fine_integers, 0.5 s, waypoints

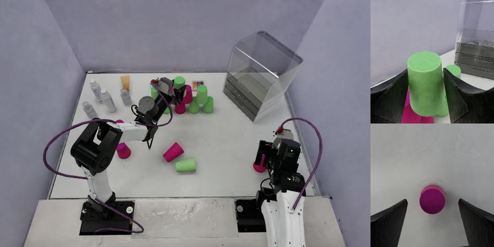R 187 -339 115, 76 -14 -64, -18 -98 0, 74. L 454 20 253, 80 -54 26, -56 -83 -3, 49. Camera -168 1 946, 53 -1 -85, -1 -100 0
18712,-33945,11542,27680,-2558,12982,7438,45423,1959,25301,16041,-5169,21011,4880

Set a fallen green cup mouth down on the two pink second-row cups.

18710,-33947,11537,27680,-2559,12980,7448,47990,2938,26023,16293,-4388,21431,521
